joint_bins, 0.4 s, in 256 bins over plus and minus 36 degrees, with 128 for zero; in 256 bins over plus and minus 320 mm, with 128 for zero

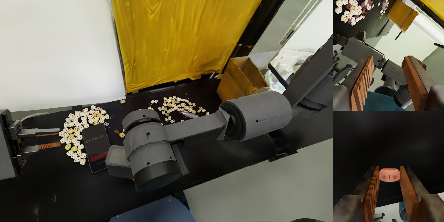R joints 13 103 -81 -94 -84 -65, 305 3 34, -11 11 -99, -37 -93 -6, 18. L joints -15 18 -110 -162 50 -41, 403 157 195, 2 -97 -24, 61 -17 77, 27. Base. Head -16 60. Camera 228 -15 548, 47 -22 -86, -26 -96 10

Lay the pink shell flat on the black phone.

130 147 200 137 173 189 51 128 128 128 128 128 128 104 128 128 128 128 128
